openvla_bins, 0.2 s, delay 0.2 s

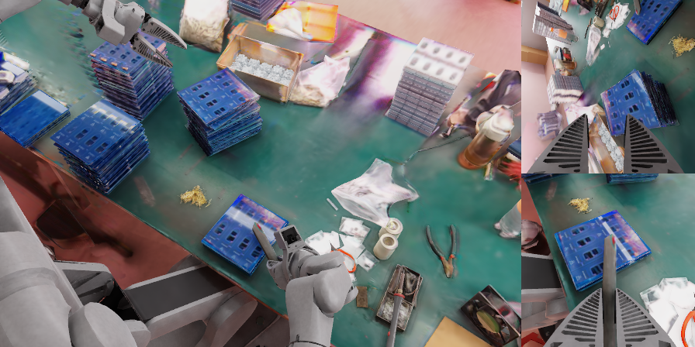R 39 224 1088, -26 12 96, 89 -36 29, 18. L -228 -317 1140, 74 37 56, -66 58 48, 58. Camera 1089, 0 -58 -81

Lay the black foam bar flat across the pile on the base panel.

114 116 138 127 112 108 9 128 128 128 128 128 128 127
